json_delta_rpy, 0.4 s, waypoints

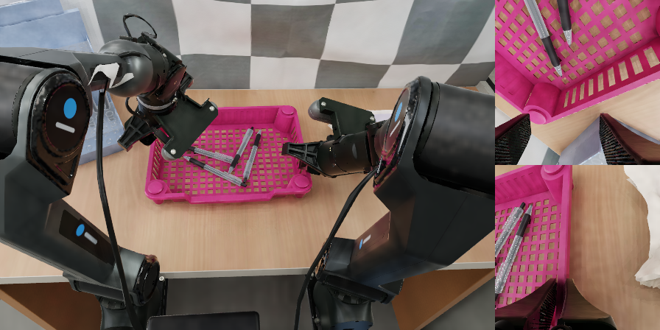R 239 -132 43, 50 34 -80, 4 -93 -37, 7. L 299 144 84, 41 18 -89, -76 61 -23, 59. Camera -192 1 581, 62 -3 -78, -2 -100 2

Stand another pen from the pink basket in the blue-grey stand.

{"right": {"position": {"x": -2.8, "y": 0.7, "z": -2.7}, "rotation": {"roll": 0.3, "pitch": 1.0, "yaw": 0.2}, "grip": 0.01}, "left": {"position": {"x": 4.7, "y": -128.7, "z": 8.1}, "rotation": {"roll": -18.9, "pitch": -6.7, "yaw": -15.1}, "grip": 0.61}}
